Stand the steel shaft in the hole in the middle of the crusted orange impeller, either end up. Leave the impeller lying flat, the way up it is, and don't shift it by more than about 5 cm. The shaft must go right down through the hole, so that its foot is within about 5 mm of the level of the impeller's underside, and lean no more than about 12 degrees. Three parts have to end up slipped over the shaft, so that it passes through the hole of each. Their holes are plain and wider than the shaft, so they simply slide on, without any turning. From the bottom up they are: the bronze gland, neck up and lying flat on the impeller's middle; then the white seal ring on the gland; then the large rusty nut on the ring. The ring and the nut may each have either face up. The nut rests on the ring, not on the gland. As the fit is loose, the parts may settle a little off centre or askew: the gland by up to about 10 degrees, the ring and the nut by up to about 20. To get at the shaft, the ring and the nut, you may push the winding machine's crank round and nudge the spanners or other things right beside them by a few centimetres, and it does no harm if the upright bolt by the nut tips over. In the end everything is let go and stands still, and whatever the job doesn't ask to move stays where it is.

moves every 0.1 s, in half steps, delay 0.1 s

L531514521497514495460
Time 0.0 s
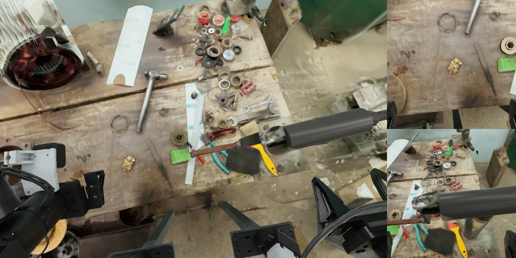C577 R559587248487555582599503513098 L437615249495588547599498514098

L560528542493528491460
L598546569488544486460
L620556586487552482460
L633558592489554482468
L637554593493554483487
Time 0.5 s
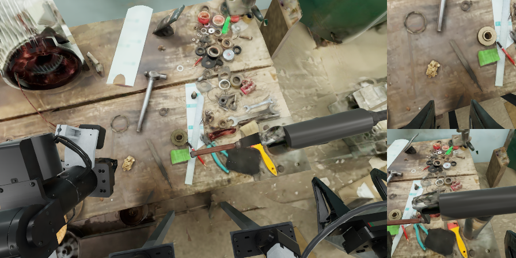C577 R559587248487555582599503513098 L452623259511592537599492491025

L637548591499552484500
L639544593503552482500
L641544592507552481500
L643546592509550481500
L644550588511550482500
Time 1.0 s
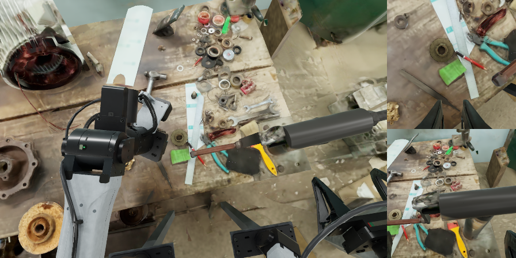C577 R559587248487555582599503513098 L480638275530593522589481459019

L646550588513548480500
L648552585516548478500
L649552581518546477500
L652554575520546475500
L655554572521544473500
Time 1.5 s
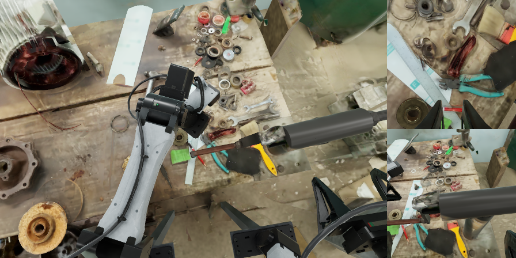C577 R559587248487555582599503513098 L508653290544589515571476434019

L658558564521544471500
L659560556523544471500
L660566538525546474500
L662568526528548474500
L650562510530548478500
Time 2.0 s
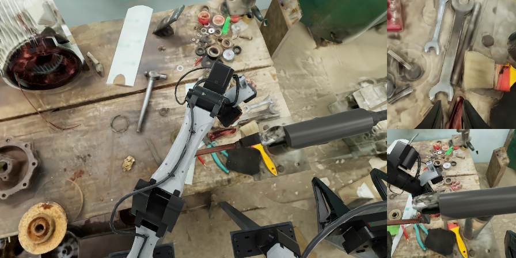C577 R559587248487555582599503513098 L537669300558581510547477415019

L640558500533546483500
L606540495531536487500
L580526495528530488500
L546506503520518491500
L525502508511510492500
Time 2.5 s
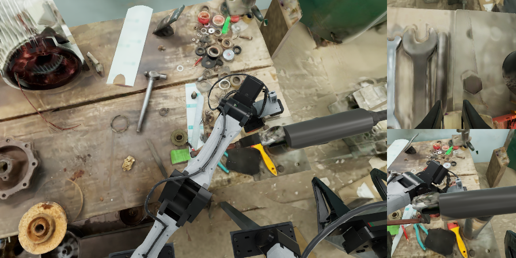C577 R559587248487555582599503513098 L560680298565576507523489403019

L509508509505506495500
L507508509503504496500
L505506507
L505504507
L503504505
